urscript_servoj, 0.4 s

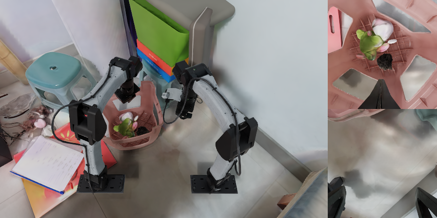R joints 27 98 101 -89 1 -48, 283 -118 339, 8 2 -100, 96 -26 7, 90. L joints -21 111 108 -85 -8 -65, 355 151 295, 7 12 -99, 70 -72 -4, 0. Camera -146 -14 1014, 53 -1 -85, 0 -100 2
servoj([0.4729, 1.7090, 1.7650, -1.5470, 0.0115, -0.8356]) # right
rq_move(21) # right
servoj([-0.3645, 1.9412, 1.8852, -1.4864, -0.1408, -1.1299]) # left
rq_move(255) # left

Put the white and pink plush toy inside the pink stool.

servoj([0.4746, 1.7222, 1.7675, -1.5506, 0.0102, -0.8307]) # right
servoj([-0.4034, 1.9390, 1.8633, -1.4697, -0.1335, -1.1753]) # left
